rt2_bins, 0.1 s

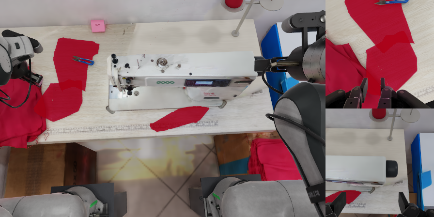R 344 -332 376, 46 0 -89, 1 -100 1, 89. L 433 412 146, 4 -1 -100, -41 -91 -1, 26. Camera 65 -8 908, 31 -4 -95, -6 -100 2

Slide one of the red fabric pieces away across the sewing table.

0 128 128 128 128 128 128 0 130 130 120 128 129 128 169
